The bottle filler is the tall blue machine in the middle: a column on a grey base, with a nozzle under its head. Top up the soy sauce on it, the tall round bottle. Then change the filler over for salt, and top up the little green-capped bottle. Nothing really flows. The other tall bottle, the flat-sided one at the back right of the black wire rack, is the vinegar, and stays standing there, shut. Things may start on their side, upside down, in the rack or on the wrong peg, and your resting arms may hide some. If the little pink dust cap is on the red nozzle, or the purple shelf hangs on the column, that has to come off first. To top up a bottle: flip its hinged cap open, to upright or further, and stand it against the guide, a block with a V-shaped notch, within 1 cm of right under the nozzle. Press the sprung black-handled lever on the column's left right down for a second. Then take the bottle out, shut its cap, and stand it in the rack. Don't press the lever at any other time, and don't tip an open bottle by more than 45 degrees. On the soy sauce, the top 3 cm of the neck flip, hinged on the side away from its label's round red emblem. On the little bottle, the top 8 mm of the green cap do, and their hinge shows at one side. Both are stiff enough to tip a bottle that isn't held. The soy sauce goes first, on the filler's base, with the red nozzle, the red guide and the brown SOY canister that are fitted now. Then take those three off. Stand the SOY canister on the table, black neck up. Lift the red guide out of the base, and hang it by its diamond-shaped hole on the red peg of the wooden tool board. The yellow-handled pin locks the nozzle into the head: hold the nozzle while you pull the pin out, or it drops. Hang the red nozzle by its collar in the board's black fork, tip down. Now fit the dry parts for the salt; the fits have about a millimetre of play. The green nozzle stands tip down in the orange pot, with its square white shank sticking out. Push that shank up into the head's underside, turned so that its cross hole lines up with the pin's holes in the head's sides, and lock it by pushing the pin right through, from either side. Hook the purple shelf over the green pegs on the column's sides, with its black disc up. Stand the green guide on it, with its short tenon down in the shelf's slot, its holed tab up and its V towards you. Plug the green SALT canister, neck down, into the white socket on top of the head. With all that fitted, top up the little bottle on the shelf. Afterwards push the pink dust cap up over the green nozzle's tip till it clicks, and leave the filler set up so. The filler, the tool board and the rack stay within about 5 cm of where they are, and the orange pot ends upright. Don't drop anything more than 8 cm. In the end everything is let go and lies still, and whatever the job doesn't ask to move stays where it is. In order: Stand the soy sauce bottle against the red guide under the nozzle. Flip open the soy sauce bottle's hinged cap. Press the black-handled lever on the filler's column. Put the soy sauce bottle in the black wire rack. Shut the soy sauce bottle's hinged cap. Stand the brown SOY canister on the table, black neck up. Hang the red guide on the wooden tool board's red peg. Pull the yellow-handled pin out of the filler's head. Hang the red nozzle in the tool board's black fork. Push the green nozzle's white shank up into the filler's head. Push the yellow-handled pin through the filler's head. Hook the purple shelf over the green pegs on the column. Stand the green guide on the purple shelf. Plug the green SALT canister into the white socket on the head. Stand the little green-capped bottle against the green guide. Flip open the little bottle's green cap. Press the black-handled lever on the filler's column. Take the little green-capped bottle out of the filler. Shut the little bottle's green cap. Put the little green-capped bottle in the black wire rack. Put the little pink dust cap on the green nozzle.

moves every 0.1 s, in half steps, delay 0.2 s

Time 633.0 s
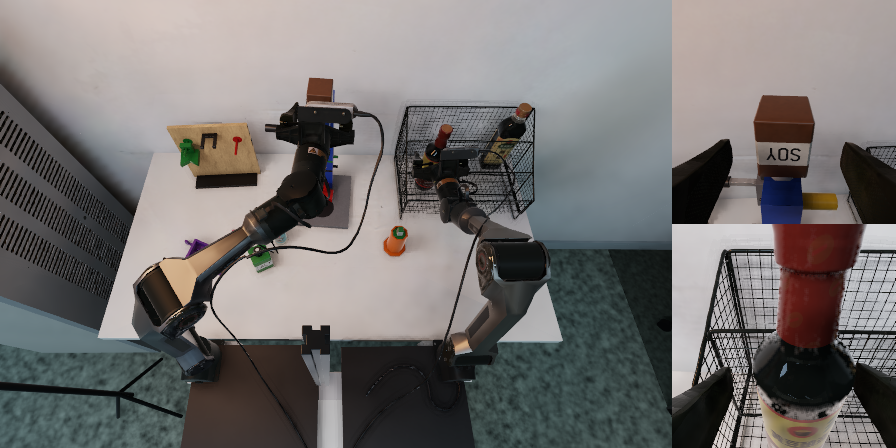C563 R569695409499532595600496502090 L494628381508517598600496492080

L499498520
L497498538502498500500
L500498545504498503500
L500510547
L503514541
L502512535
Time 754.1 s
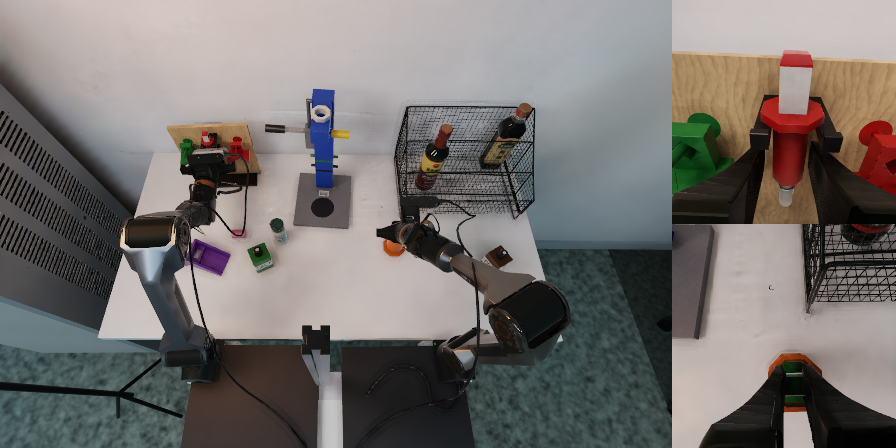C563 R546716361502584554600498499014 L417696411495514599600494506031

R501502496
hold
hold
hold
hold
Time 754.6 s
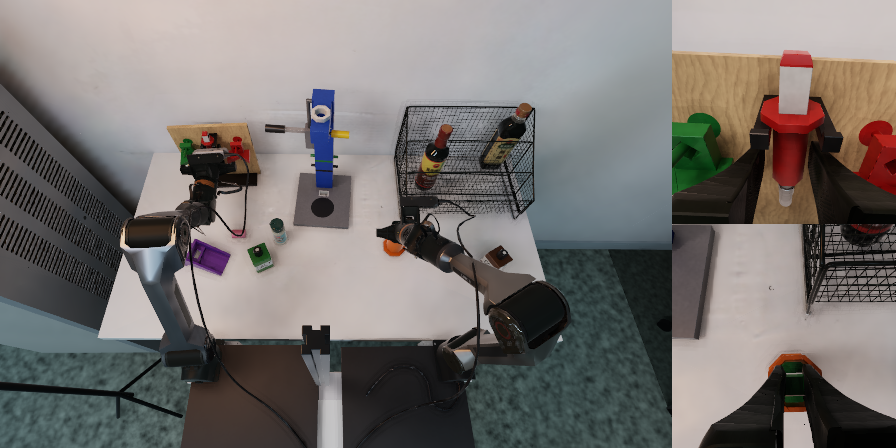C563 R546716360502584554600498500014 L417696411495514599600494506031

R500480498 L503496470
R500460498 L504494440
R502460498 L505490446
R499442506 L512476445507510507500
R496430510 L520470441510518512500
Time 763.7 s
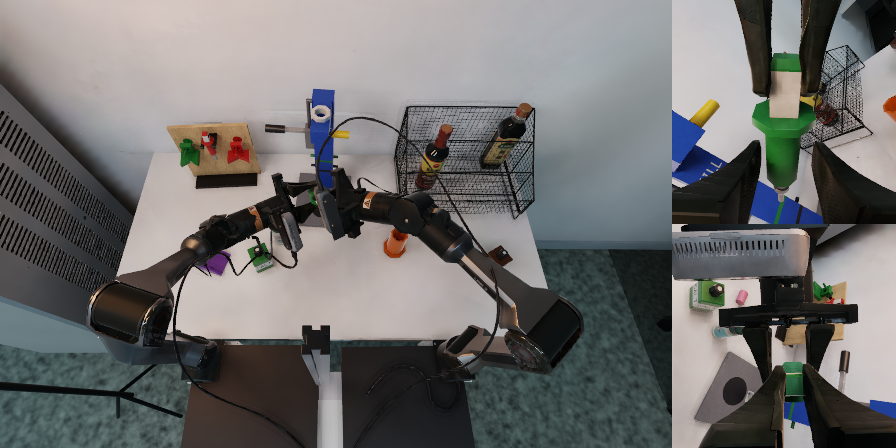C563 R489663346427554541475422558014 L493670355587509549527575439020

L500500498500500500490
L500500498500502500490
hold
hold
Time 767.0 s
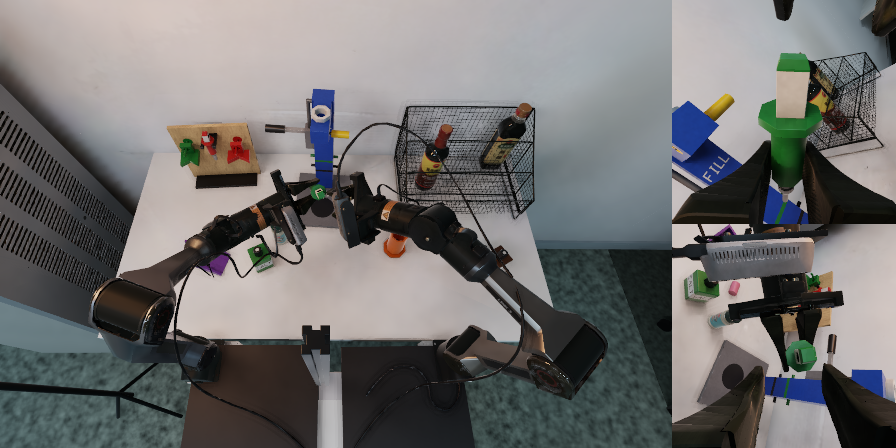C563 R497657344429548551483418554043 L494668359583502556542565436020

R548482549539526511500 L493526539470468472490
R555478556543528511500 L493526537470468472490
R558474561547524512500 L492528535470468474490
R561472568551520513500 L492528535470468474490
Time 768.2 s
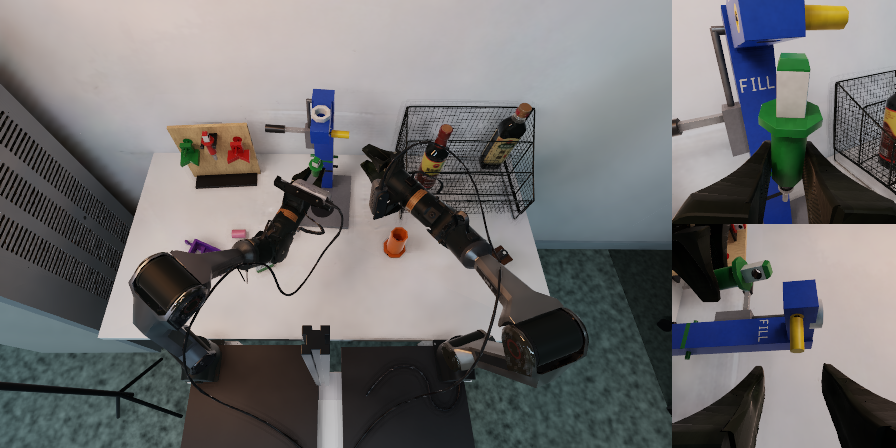C563 R513655375428499569504400502043 L493674378538502592592503462020

R487490518510466500500 L503506527491474492490
R491492517508472499500 L506504523493478495490
R492494511506476499500 L505504519490480500490
R493496505506480501500 L505500517491484503490
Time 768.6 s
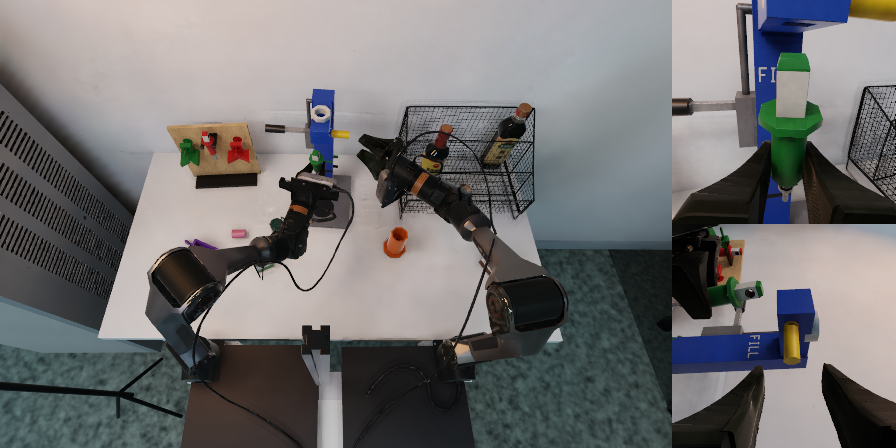C563 R511654379417495555505400498043 L492675384524505597597494477020

R495496503506480501500 L509498516491486505490
R495496503504482501500 L510502512489490504490
R495496503504482501500 L512504510487492506490
R496496501504482501500 L513502508485492505490
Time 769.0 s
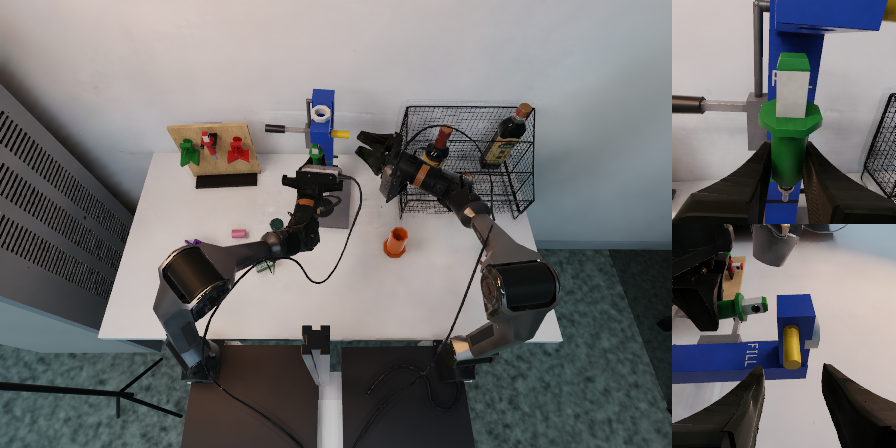C563 R510654380412494547506400497043 L492674387513509599599492488020

R496496499504484501500 L513500504486492508490
R496496499504486499500 L512500500489496506490
R498496498504490499500 L513504498493500507490
R500496498502494498500 L513506498495504505490
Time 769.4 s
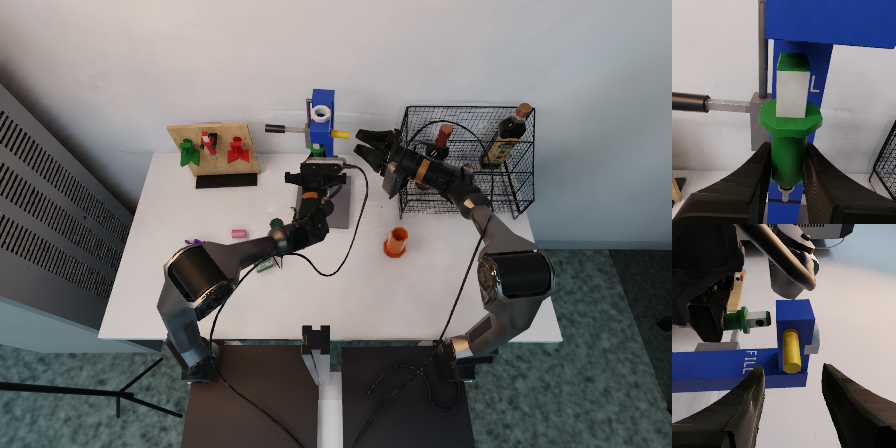C563 R509654380409493540506400497043 L492673389505515599600492496020

R502498498 L513504498497504506490
L513504496497506506490
R502496498 L513504496499506504490
L513502498499506504490
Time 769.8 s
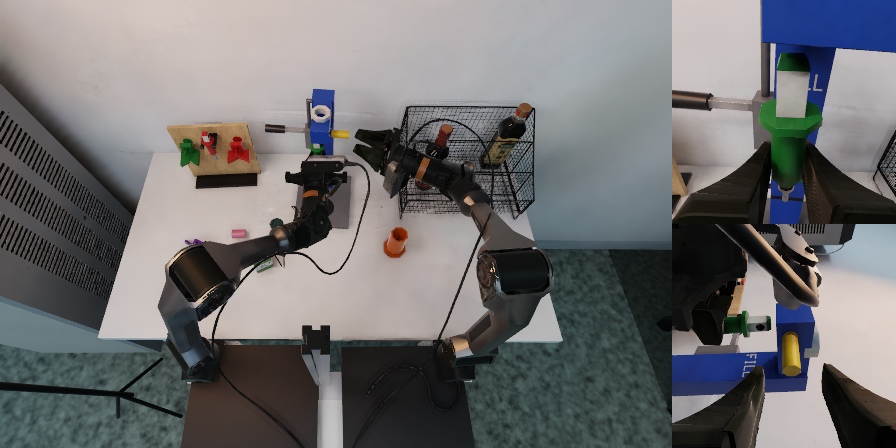C563 R509654380408493539506400497043 L492673389504517598600492497020

L509500497
L504500499
hold
hold
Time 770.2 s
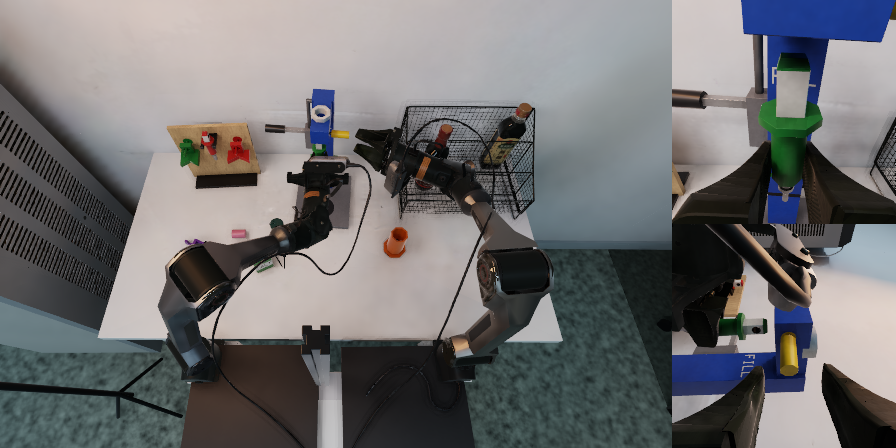C563 R509653380408493538506400496043 L494674389506518598600493495020

hold
hold
hold
R486502508 L500498500
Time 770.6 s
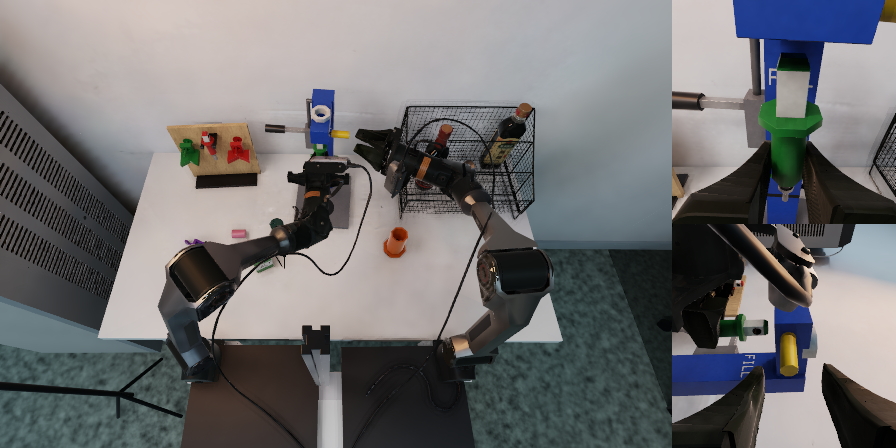C563 R509653380408493538506400496043 L494674389507517598600494494020

R476502512500500502500 L500498498
R469502515 L500496498
R476502512 L502496498
R481500513
R483498513
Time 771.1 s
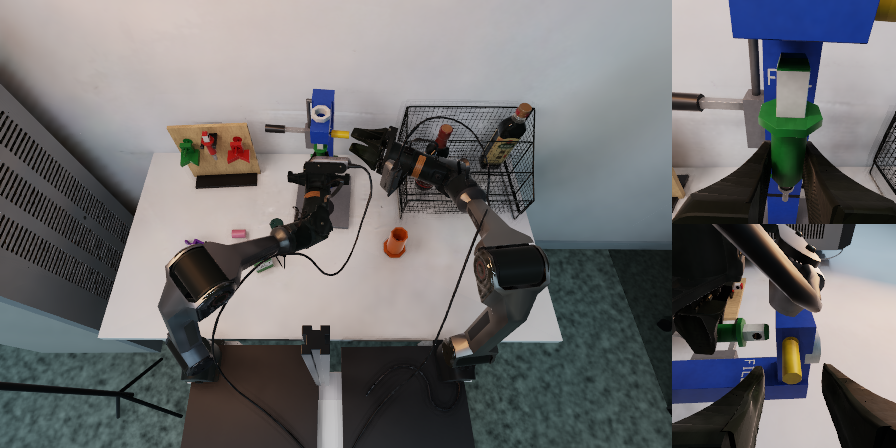C563 R506654381407493536507400497043 L494674389507517598600495494020

R481496515
R481498515 L498496500
R488498512
R488498510
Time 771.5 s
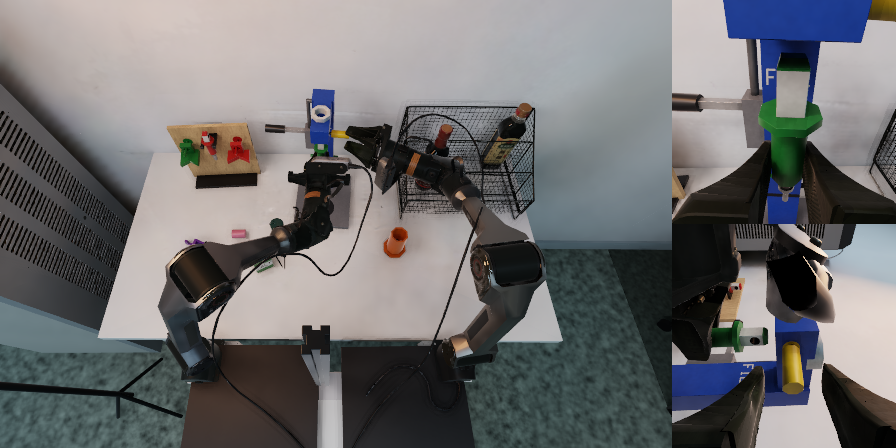C563 R503654382407493536507400496043 L494674389507517598600495494020

R486498512 L500496500
R488498510
R490500508
R495500507
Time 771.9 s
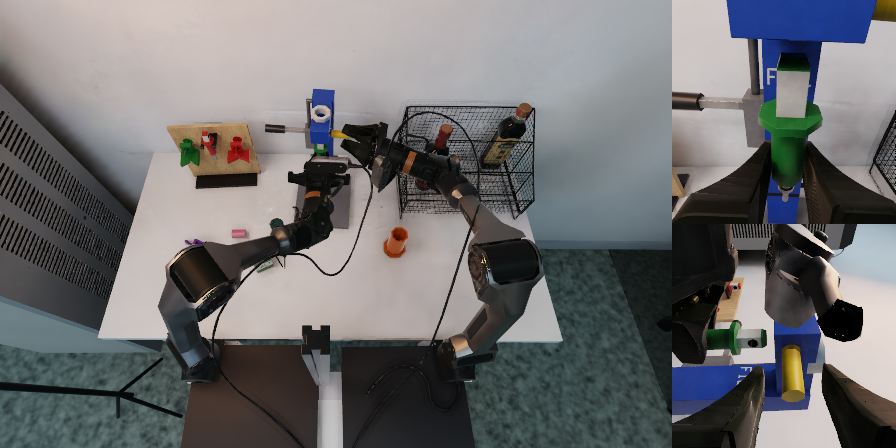C563 R502653383407493537506400496043 L494674389507518598600494494020

R497500506
R499500506
R499498506
R499498506
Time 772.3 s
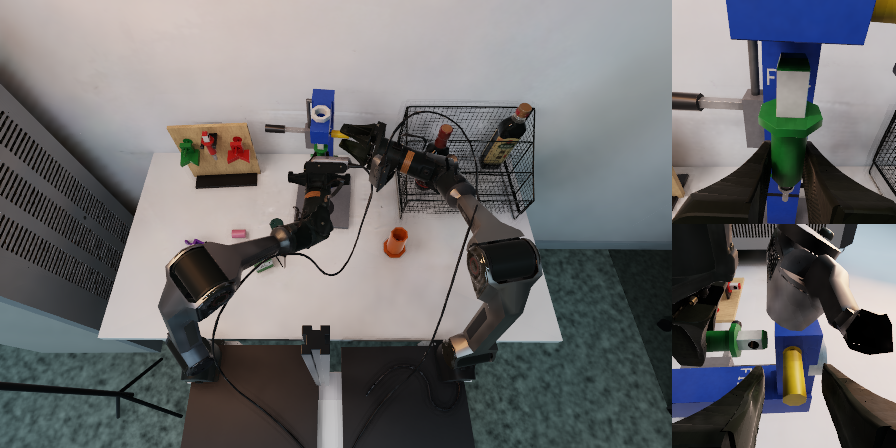C563 R501654383407493537506400497043 L494674389507518598600494494020

R500498502
R498500500
hold
hold
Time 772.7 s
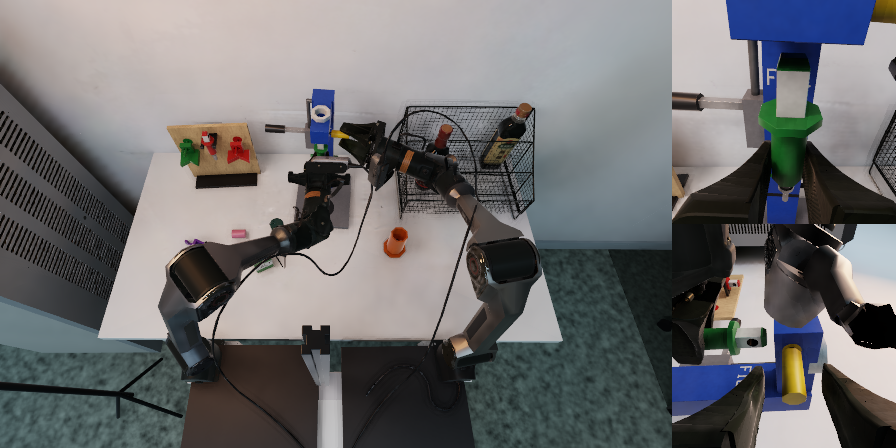C563 R501653384408493538506400496043 L494674389507518598600494494020

hold
hold
R500500500500500502463
R500500500500500502463
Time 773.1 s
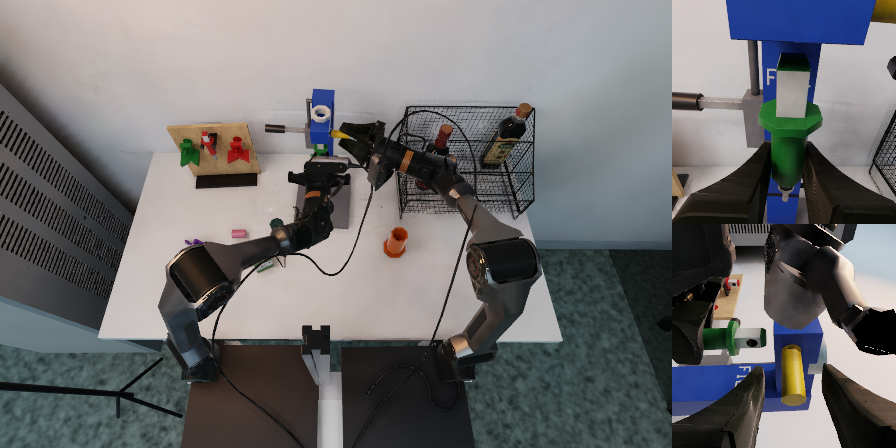C563 R501653384408493538506400496043 L494674389507518598600494494020

R500502500500498502477
R500502498500498500491
R500502498500498500491
R500502498500498500491
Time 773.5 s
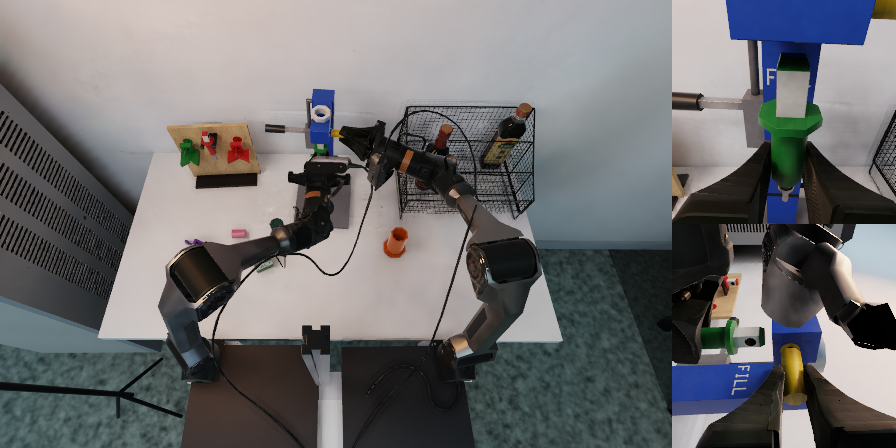C563 R501653384408492538507400496016 L494674389507518598600494494020

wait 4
R513500496
R523502496
R525502496
R525502496
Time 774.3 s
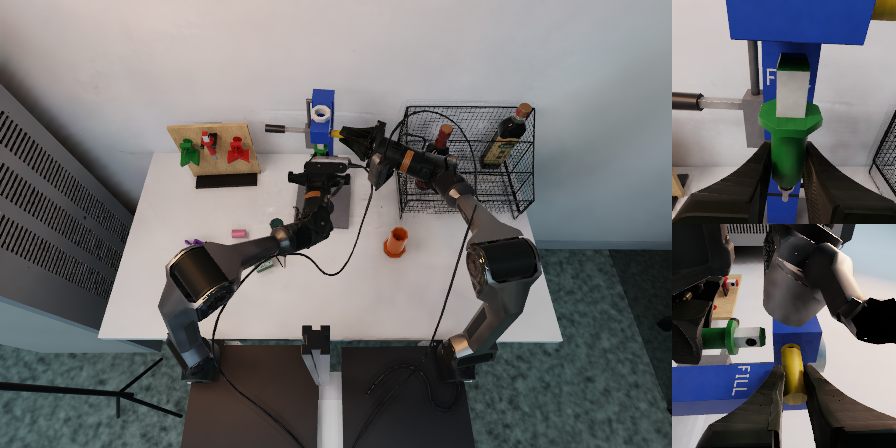C563 R502653384408492538507400496016 L494674389507518598600494494020

R523502496
R523502496
R523502496
R519500497
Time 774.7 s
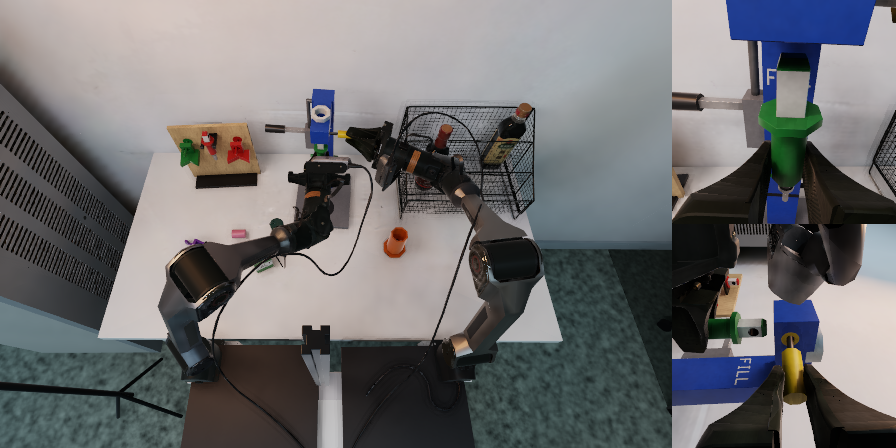C563 R505654384408491537508400495016 L494674389507517598600494494020

R519500497
R519500495
R517500495
R513500496
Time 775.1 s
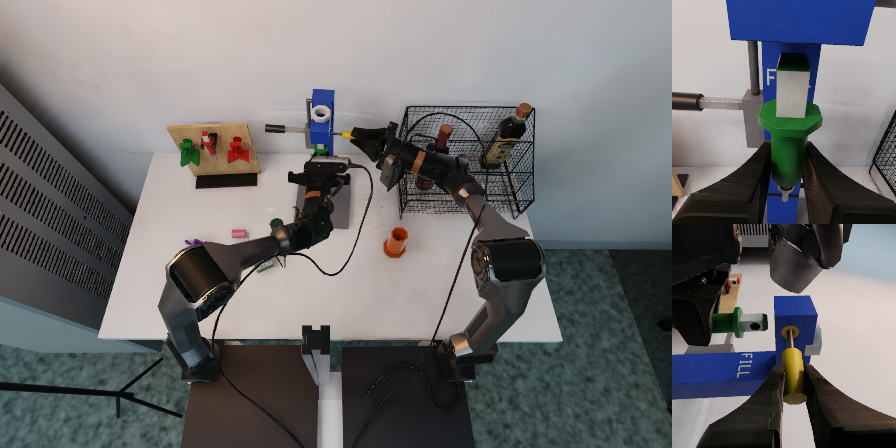C563 R508654384407491537508400496015 L494674389507517598600494494020

R509498497
R507498497
R505498497
R505498497
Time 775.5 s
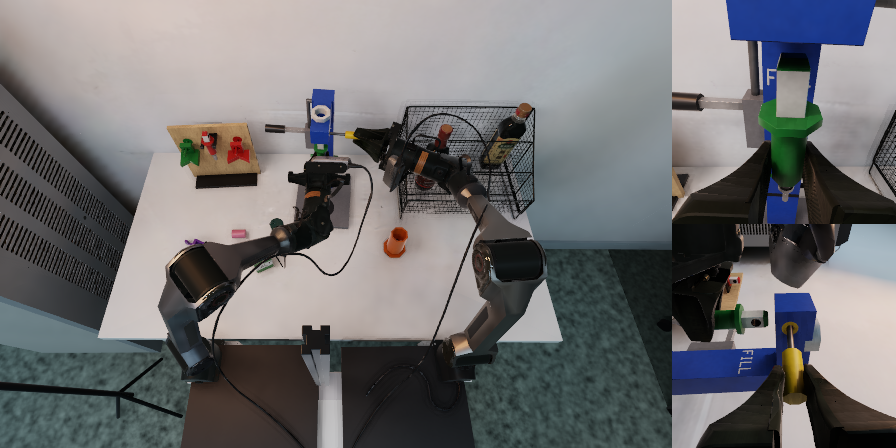C563 R509654384407491537508400496015 L494674389507517598600494494020

R505498497
hold
hold
hold
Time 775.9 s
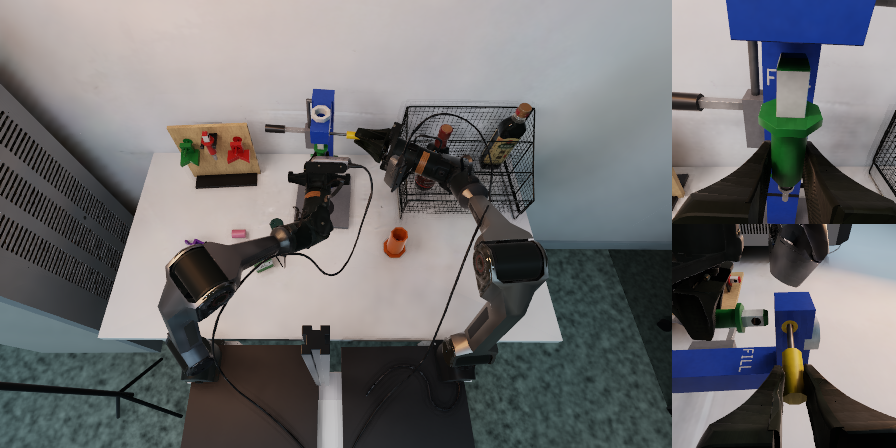C563 R510654384408492537507400496015 L494674389507517598600494494020

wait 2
L500496500
L500492500
L498490500
L498490500
L500492500
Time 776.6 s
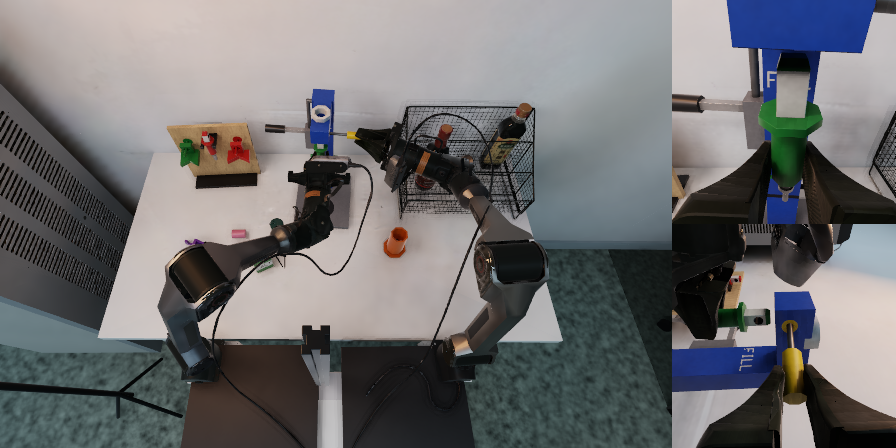C563 R510654384408492538507400496015 L494672389506517598600494495020

L500492500
L500492500
L500492498
L500488500
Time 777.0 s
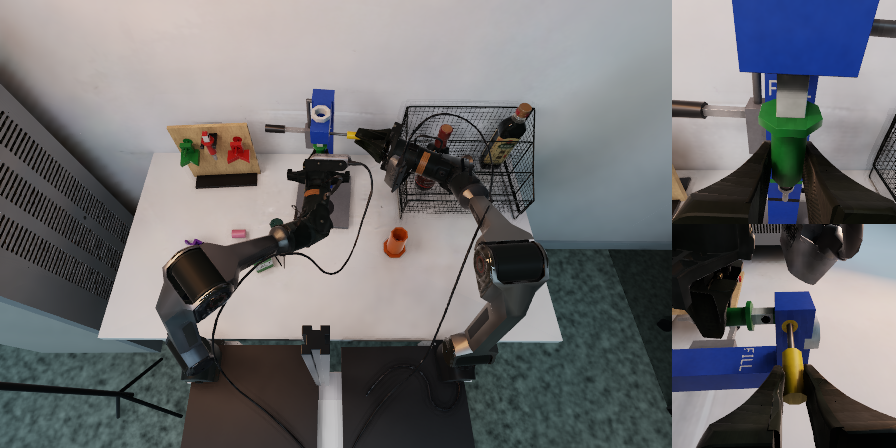C563 R510654384408492538507400496015 L494671388506517598600495495020

L500484500
L500482500
L500480500
L500482500
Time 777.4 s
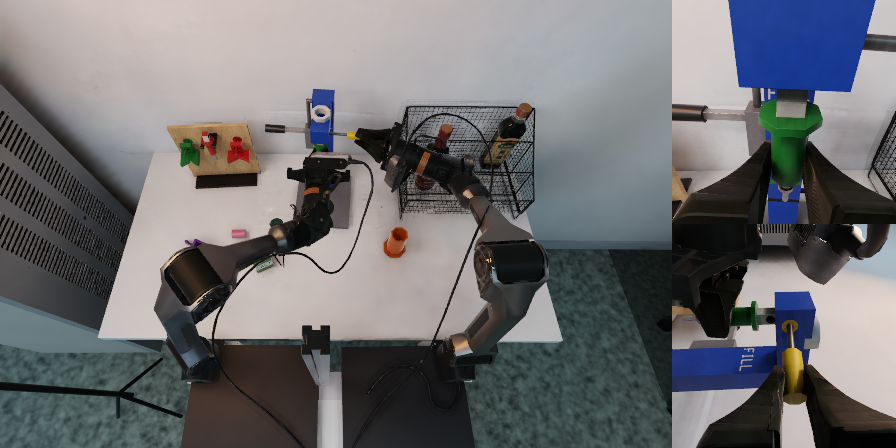C563 R510654383408492538507400496015 L494668388506517598600495495020

L500484500
L500484500
L500482500
L500484500
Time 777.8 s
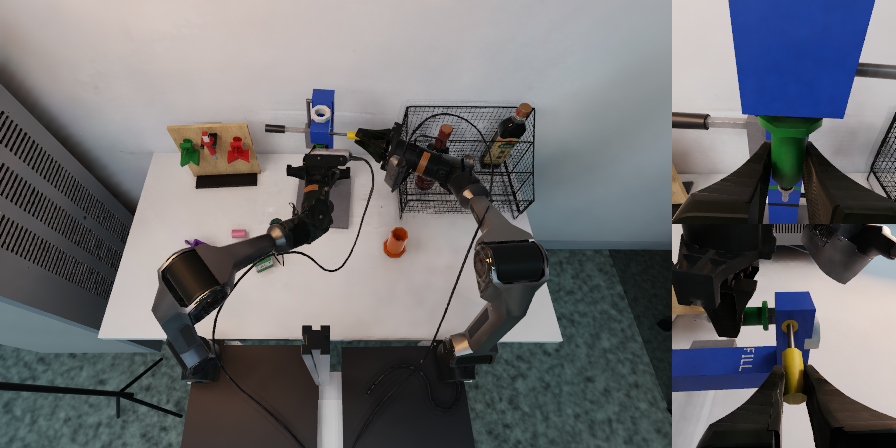C563 R510654383408492538507400496015 L494666388506517598600495495020

L500490500
L500494500
L500496500
L500496500
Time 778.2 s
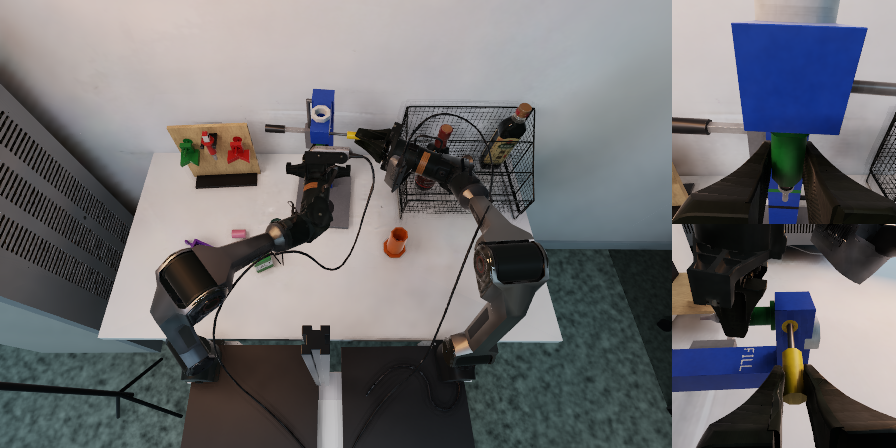C563 R510654383408492538507400496015 L494665388506517598600495495020

hold
hold
hold
hold
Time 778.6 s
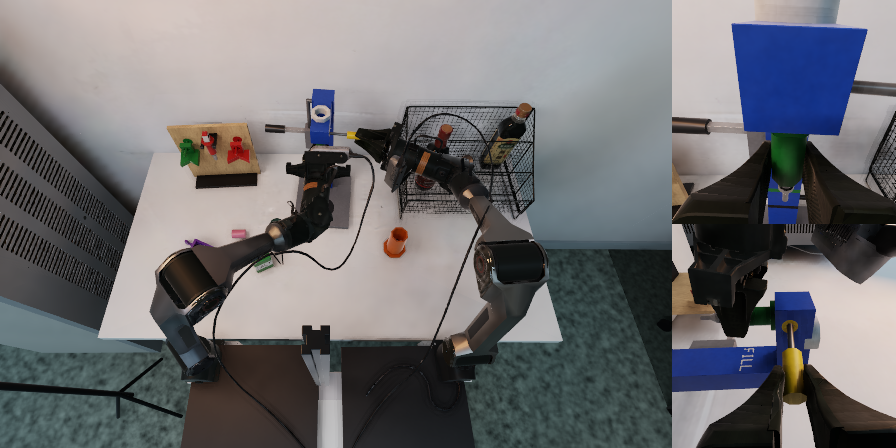C563 R510654383408492538507400496015 L494665388506518598600495494020

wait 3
R494500501
R487500502
R487500502
R483500503
R479500502
R481498503
R479498502
R477498502
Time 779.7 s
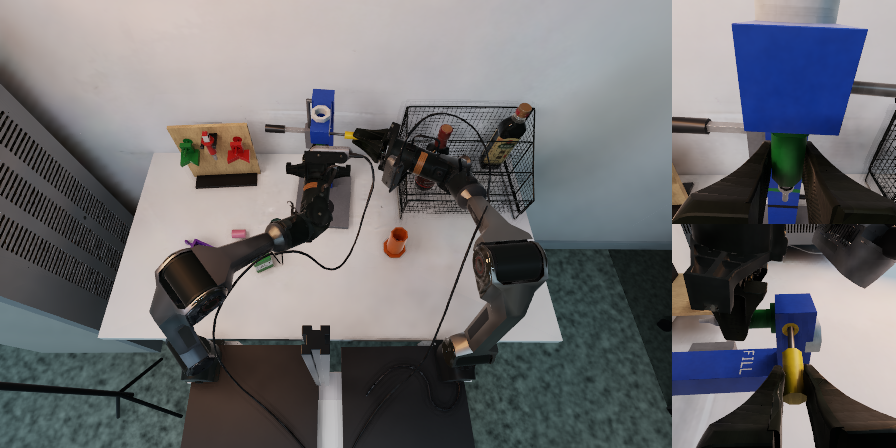C563 R508654384408492538507400497015 L494665388507518598600495494020

R479498502
R477498502
R477498504
R477498504
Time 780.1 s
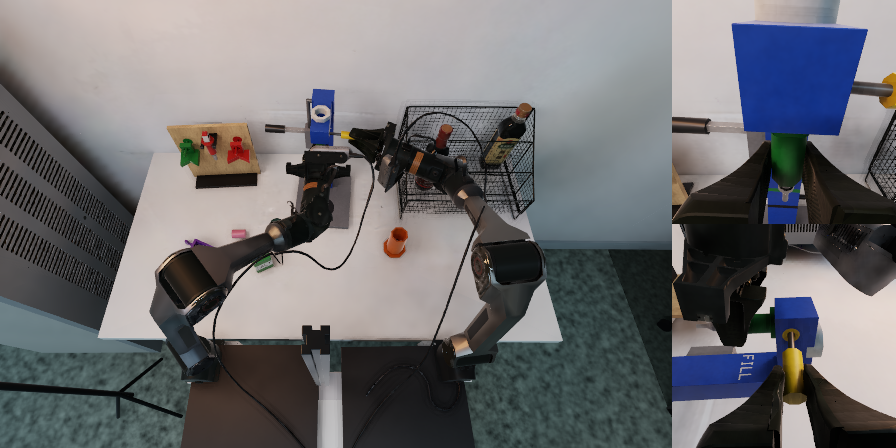C563 R506654384408492538507400497015 L494665388507518598600495494020

R477498504
R475500504
R477500502
R477500504
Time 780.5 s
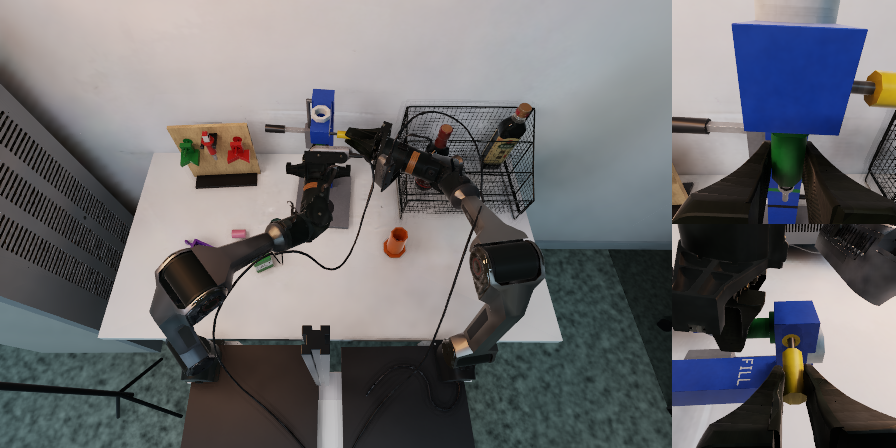C563 R504654384408493539507400497015 L494665388507518598600495494020

R475498504
R475498504
R481498503
R486500502
